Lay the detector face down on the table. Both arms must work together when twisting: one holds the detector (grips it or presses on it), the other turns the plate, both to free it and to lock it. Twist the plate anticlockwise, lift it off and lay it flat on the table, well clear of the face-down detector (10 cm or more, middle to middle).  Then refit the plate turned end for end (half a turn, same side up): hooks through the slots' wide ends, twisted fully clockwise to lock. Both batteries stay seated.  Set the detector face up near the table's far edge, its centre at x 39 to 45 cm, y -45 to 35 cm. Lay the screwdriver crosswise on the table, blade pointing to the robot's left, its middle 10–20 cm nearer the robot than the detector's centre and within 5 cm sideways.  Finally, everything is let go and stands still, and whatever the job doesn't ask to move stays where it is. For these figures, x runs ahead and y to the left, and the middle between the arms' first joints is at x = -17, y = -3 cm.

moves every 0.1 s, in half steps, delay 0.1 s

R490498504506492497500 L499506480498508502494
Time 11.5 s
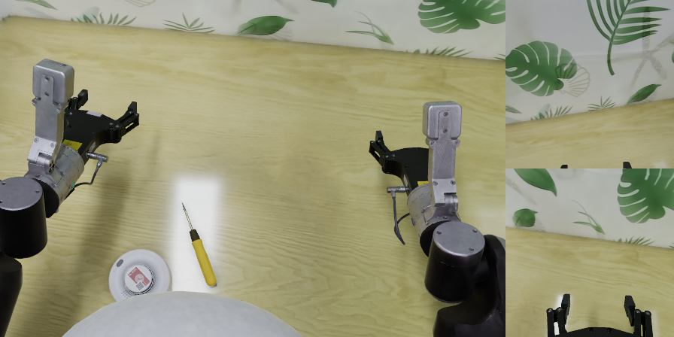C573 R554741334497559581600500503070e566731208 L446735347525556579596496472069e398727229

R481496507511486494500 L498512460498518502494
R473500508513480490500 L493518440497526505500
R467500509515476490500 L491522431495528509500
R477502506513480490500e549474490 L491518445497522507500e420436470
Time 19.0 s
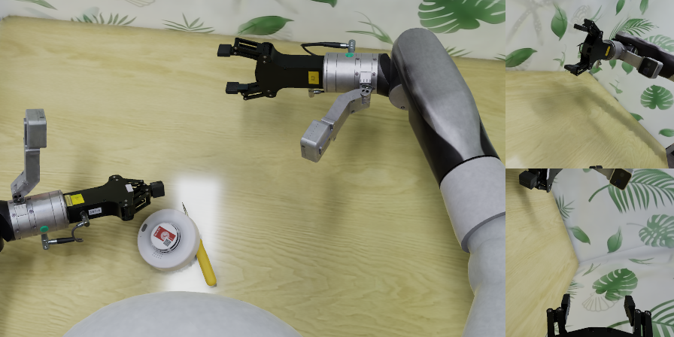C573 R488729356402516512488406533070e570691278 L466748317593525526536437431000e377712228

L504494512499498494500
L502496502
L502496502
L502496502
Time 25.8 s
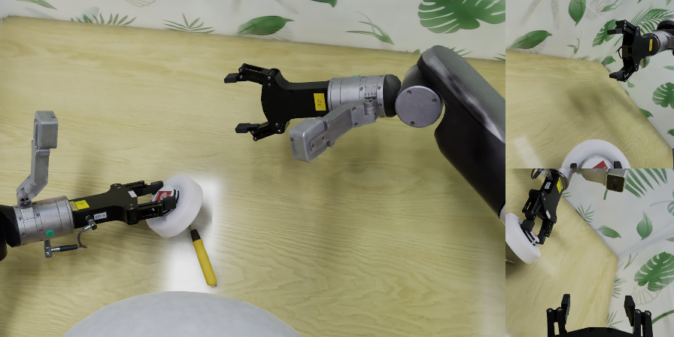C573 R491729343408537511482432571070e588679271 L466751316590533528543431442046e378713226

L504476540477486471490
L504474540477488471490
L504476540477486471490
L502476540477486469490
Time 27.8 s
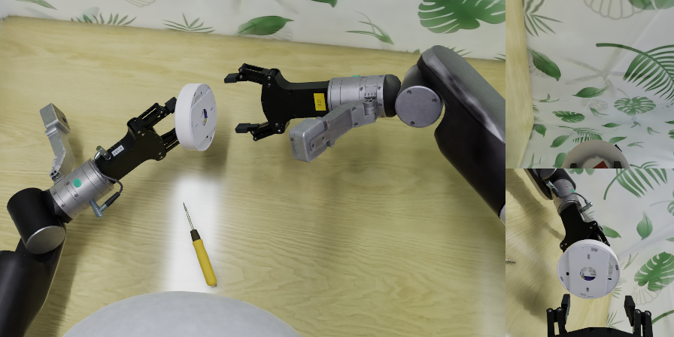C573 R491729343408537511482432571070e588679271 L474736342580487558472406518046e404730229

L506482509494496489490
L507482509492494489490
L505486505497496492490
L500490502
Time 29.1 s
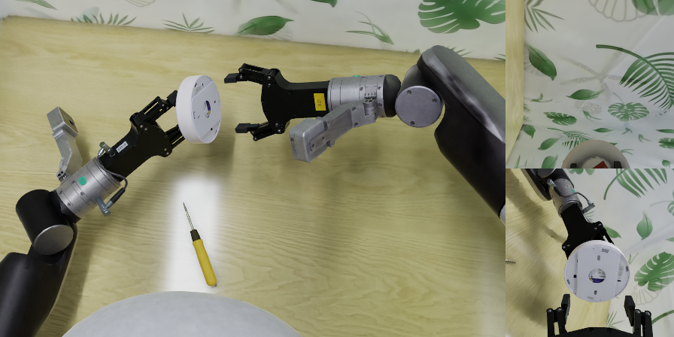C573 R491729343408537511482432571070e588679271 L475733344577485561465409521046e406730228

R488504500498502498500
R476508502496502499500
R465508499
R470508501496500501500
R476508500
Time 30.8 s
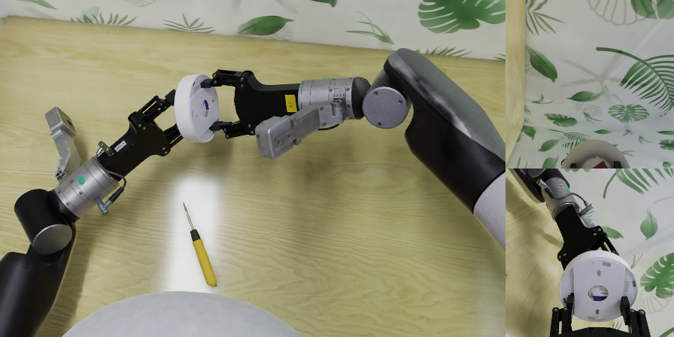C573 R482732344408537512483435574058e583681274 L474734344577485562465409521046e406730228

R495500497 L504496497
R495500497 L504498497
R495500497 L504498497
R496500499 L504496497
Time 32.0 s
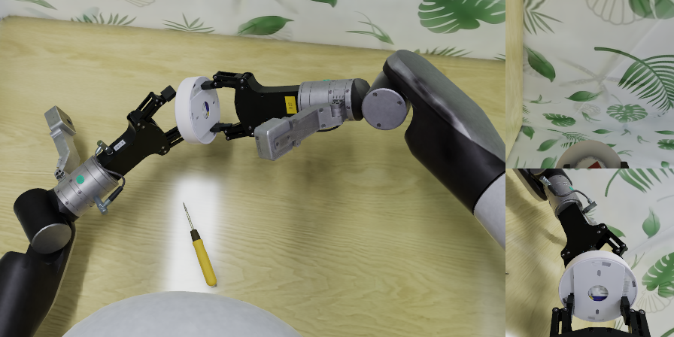C573 R482733343408538512483436575058e583681274 L474733344577484562465409521065e406730228

R494492501 L504504497
R494492501 L505504495
R494492501 L505504495
R494492501 L506504497
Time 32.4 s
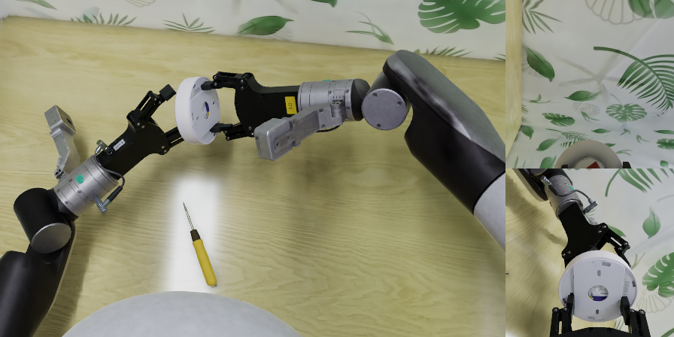C573 R482734343408538512483436575058e584681274 L474733345577484562464409521068e406730229

R494492501 L506504497
R508492497500502498490 L489512496501500504500
R519494495499504492490 L475520496501502506500
R533502493497512482490 L476530492504502515500
R540508494496518476490 L482536489508500523500
R537508490496518472490 L504528475513500528500
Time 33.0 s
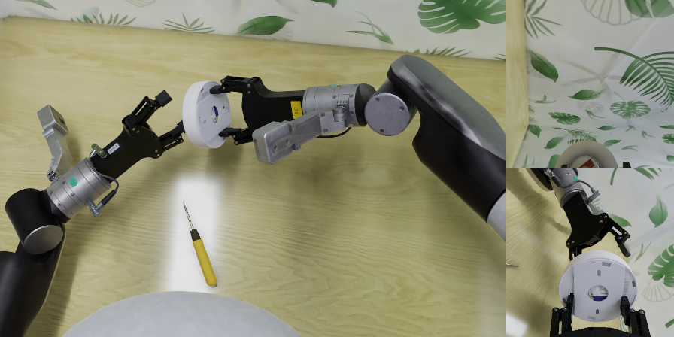C573 R486735342413547516481440577058e588678271 L472735343579487560471406518068e404729228

R535510492495518470490 L520524471515502534500
R533512491497518470490 L529522467516502536500
R533514489497520470490 L531522467513502534500
R531514489494520473490 L531522465513504534500
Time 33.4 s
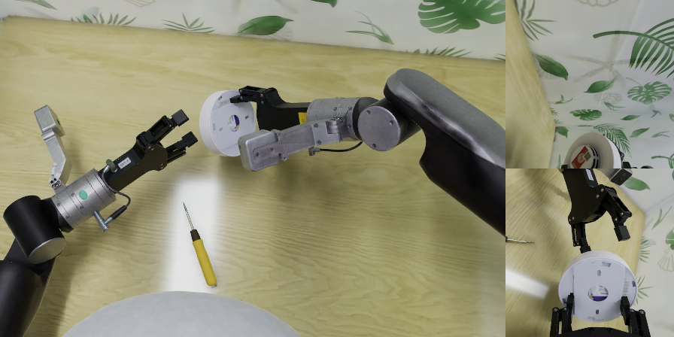C573 R494740340429566525480447583058e592672268 L477739337582499558494400507068e402728224

R529512491494520475490 L529524465516504536500
R527512492491524479490 L529524465516502536500
R525512492487526484490 L531524465513502534500
R523512494484530488490 L531522465515504534500
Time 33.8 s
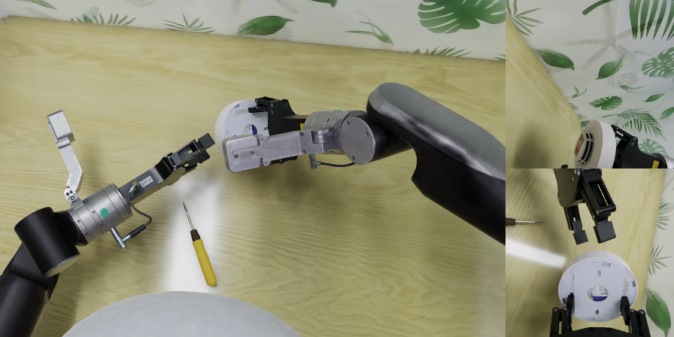C573 R500744337447579530486457589058e593669268 L483743330582512556518402495068e400727221

R519512493482530491490e495510505 L529522465516504536500
R515512494484530490490e491514507 L529522467516502536500e501498484
R515516492482530491490 L531520467515502534500e506500485
R515514492482530491490 L533518466513502532500
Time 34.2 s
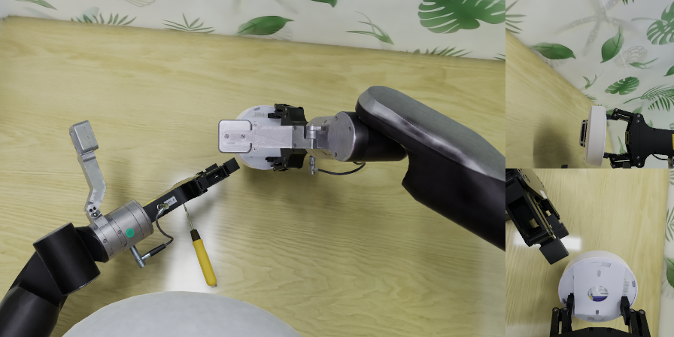C573 R506748336462587530505469595058e592670269 L490746324578526557542411482068e399727218

R517514495484530490490 L531518465515504534500
R517514495484530490490 L531518465515504534500
R517516495483530493490 L531520465515504534500
R517516495483530493490 L533518466515502532500
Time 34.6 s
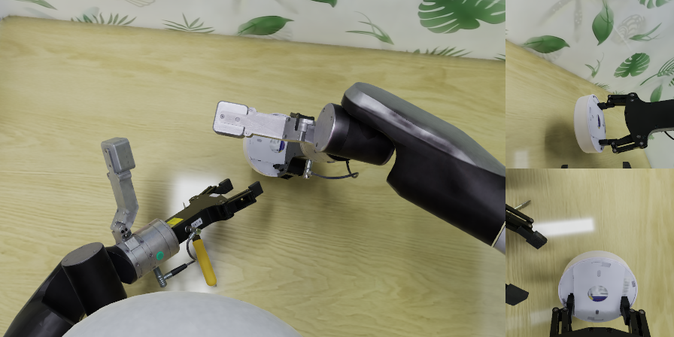C573 R511751334475593525524481595058e589672271 L496750317572538558562427471068e400727217

R519518495484532490490 L534516468515502532500
R517516495484532490490 L534516468515504534500
R515518494482530491490e473484524 L533516466515504534500
R512520496482530491490e467448534 L533516479517504532500
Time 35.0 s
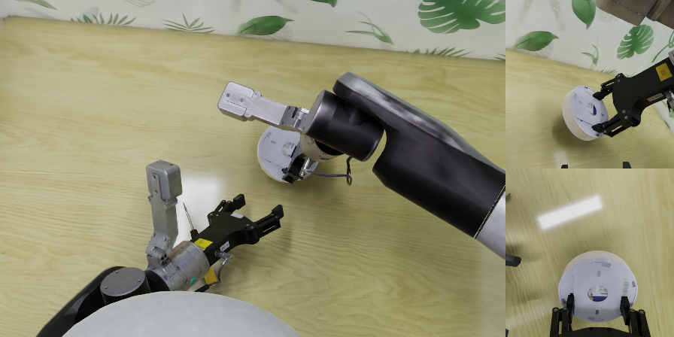C573 R515756331487598517545491589058e585675274 L503753310562548562577448462068e403728218

R519514507486530486490 L531516489517504532500
R514514512488530488490 L524522510515502534500
R507520509486528490490 L522522523515502532500
R503512508493516493490e463470522 L514514522509502521500
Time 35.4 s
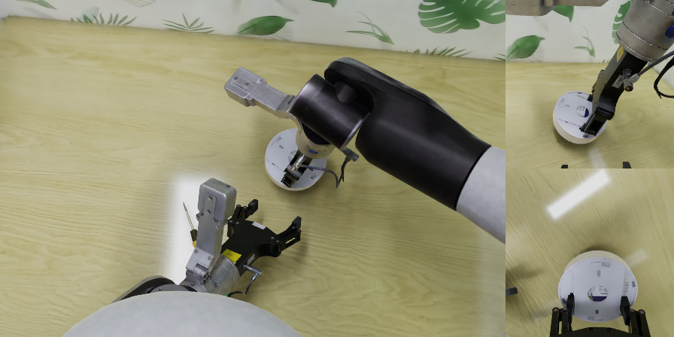C573 R518760330496600506563498577058e578668279 L508756309552554566585472455068e409731222

R502508510497508494490e470472517 L509512519509502517500
R502506512499508496490 L505514521509500517500
R500508510497508496490 L507516521507500517500
R499506504498506498490e477480510 L505512519506500513500
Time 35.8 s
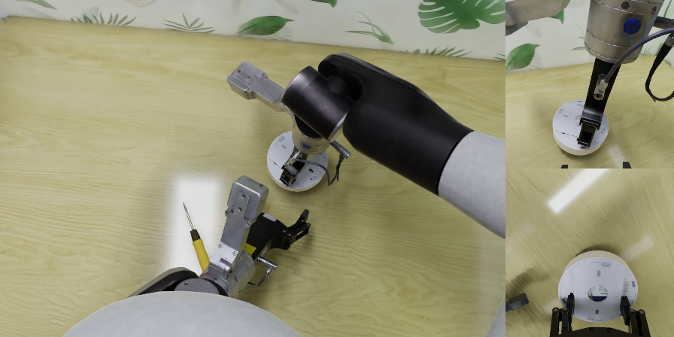C573 R518763330500600502569499572058e573664283 L511758313547556569587486452068e413732227

R498506502e477470510 L502508514506500509500
R502500510 L500510512506500509500
R499500508 L500512512506498511500
R499502506500502500490 L502512514506498511500
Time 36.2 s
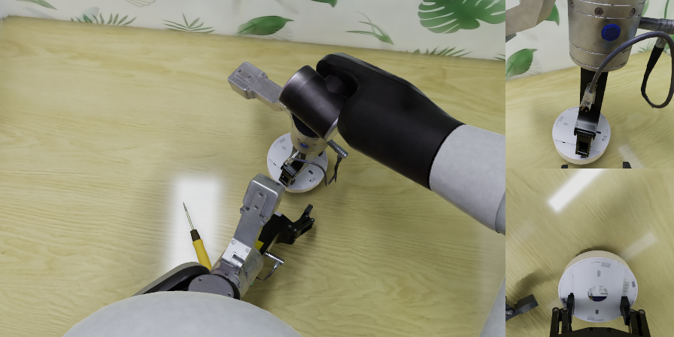C573 R518764330501600500570499571058e570661284 L512760315543556570587494451068e416733231

R499504504e477470508 L504510512504500510500
R496502503e477470508 L500506510501500508500
R502494510 L495504507
R499494508 L494504503
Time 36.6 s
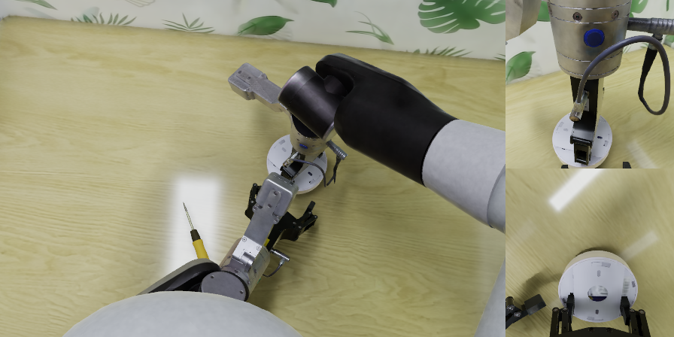C573 R518765330501600500571500571058e567658285 L513760317541557571587499451068e418733233

R499498506 L494506503
R499496506 L494506503
R499498504 L494506503
L496502503
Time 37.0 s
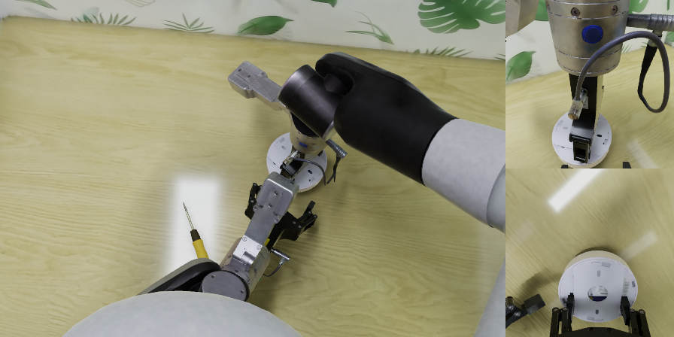C573 R518765331501600500571499571058e567658285 L513761317541557571587499451068e418733233

hold
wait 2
R500504500
R500506500
R500508498e485486504
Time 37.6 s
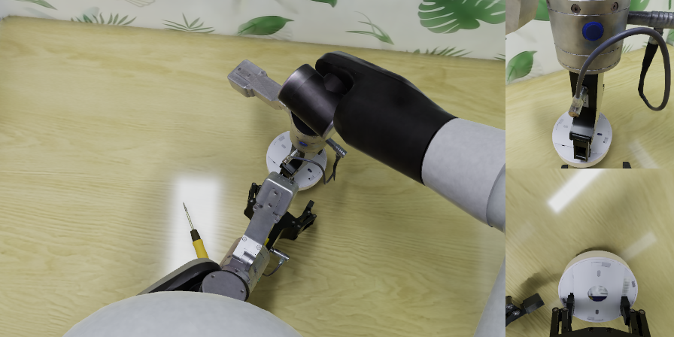C573 R518765331501600501571499571058e567657285 L513761317540557571587500451068e418733233

R500510498e483484505
R504506501
R502508502
R500500500
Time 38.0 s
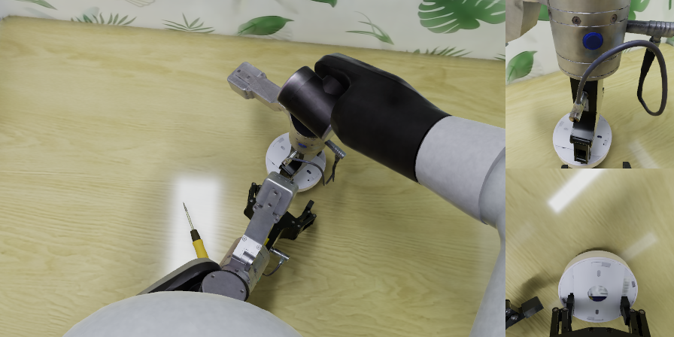C573 R518767331500600501571499571058e565656285 L513761317540557571587500451068e418733233

R500500500
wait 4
L503504508
R502504498 L509506517
L514504522
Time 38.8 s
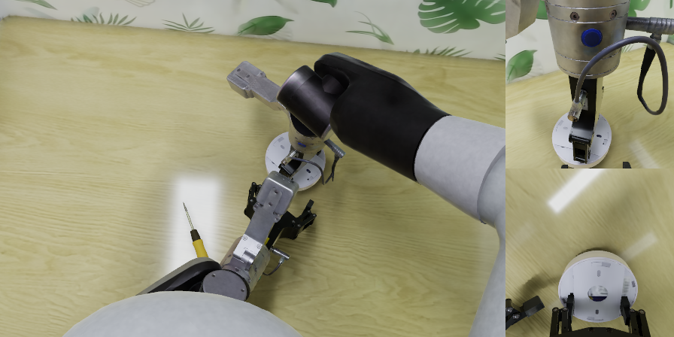C573 R518766331501600501571499571058e564656286 L513762318540558571587500451068e419733233

L516502522
L516504522
Re492492501 L514504522
Re492490501 L508500515
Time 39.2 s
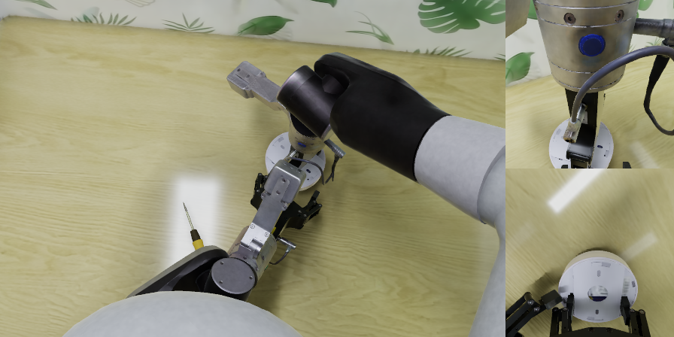C573 R518767331500600501571499571058e564656286 L516763322540558571587500451068e422733236

L505504505
L502512502e492498513
L502512500e490498514
L498512498
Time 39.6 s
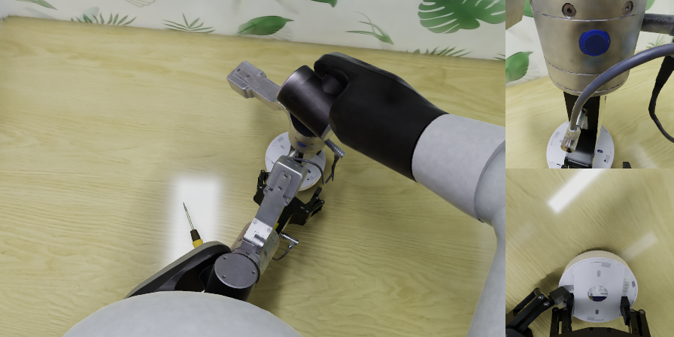C573 R518767331501600501571499571058e563655286 L516764324540557572588499452068e422733238

L499512494
L499516492
L499514492
L499514492
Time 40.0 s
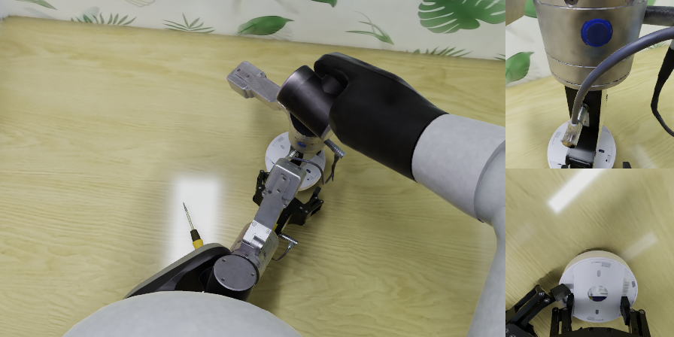C573 R518767331501600501571499571058e563655286 L516765324540556573588500452068e421733239

L499514492
L499514492
L499514492
L499514492
L499514492
L499514492
R502500500500498500490 L495516495
R502500498500494500490 L491516495
R504500497500490500490 L490516498
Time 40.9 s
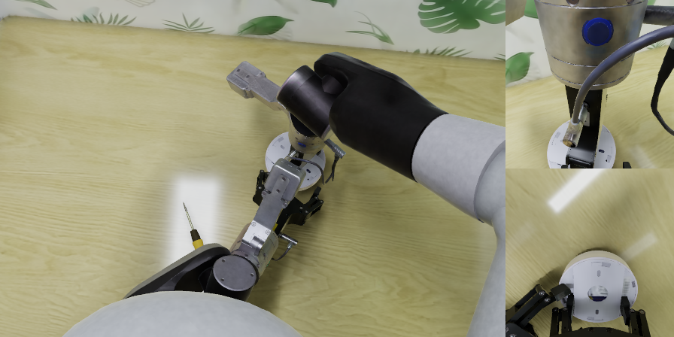C573 R518767331500600501570499571058e563654286 L516765324540556573588499452068e421733239

R504500497500488500490 L488516498
R504500499500486500490 L488516500
R504500499500484500490 L490516498
R504500499500480500490 L490518498
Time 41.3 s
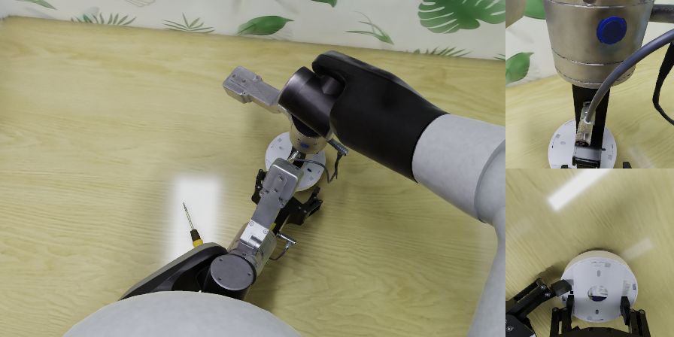C573 R518766331500600501563499578058e563654286 L516765324541556572587499451068e420733239

R504500499500478500490 L491518497
R504502501500478498490 L493516495
R504502501500476498490 L495516495
R502502502500478498490e506508499 L497516492
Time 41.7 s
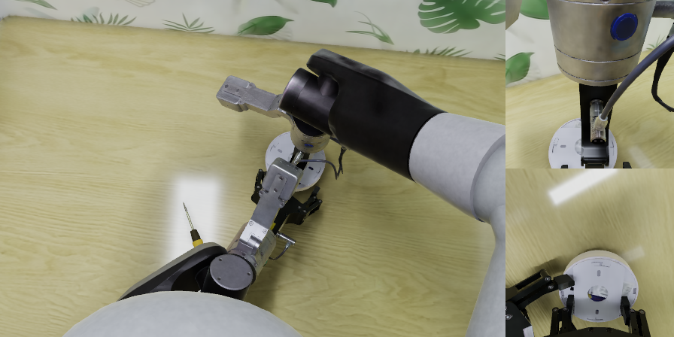C573 R518766332500600501550499587058e562652286 L516765324541556572587499451068e420733239

R502500502500482500490e512514498 L497516492
R500502498498492502490 L499516492e493498507
L497516492e493498507
L497516492
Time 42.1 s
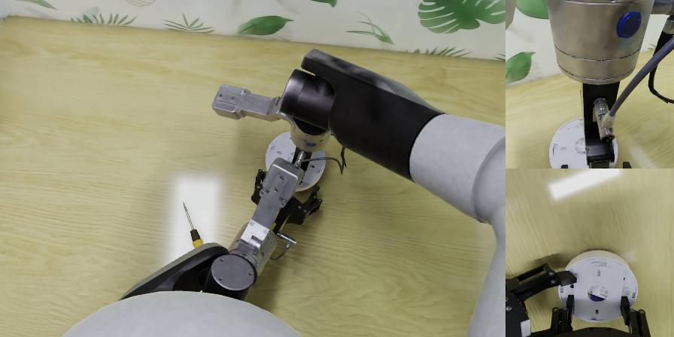C573 R518766332500600501540499591058e563653286 L516765324540556573588499452069e420733239

L497516492
L497516492
L497516492
L497516492
L497516492
L497504496
L498494500
R502496500 L495490497
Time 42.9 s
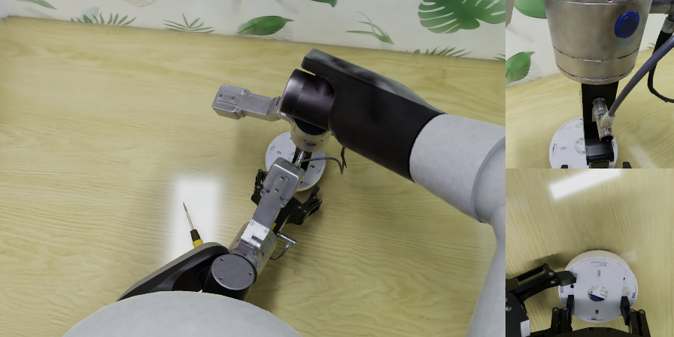C573 R518766332500600501540499592058e563653286 L515765324540557572587500452069e420733240

R502492500 L495486493
R507486503e514500496 L494488485
R514480510500498500490e517498493 L491492481
R535482507500488502490 L488494478
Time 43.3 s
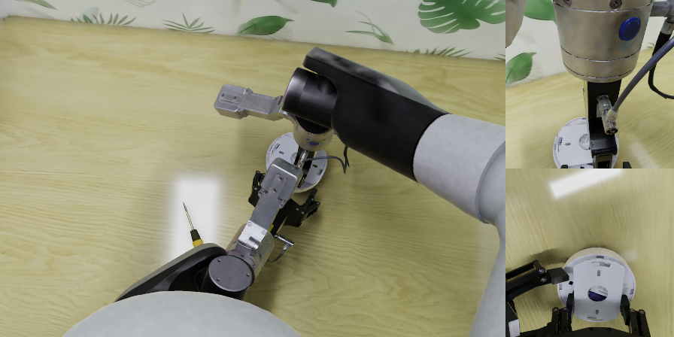C573 R520765332501600500540500592058e564653285 L514763322540557572588500452069e419733239

R557484505502480500490 L488496478
R575488500502476500490 L489498481
R575494498502474500490e558500473 L490496487500504500500
R570496497502478500490e562512472 L493496491
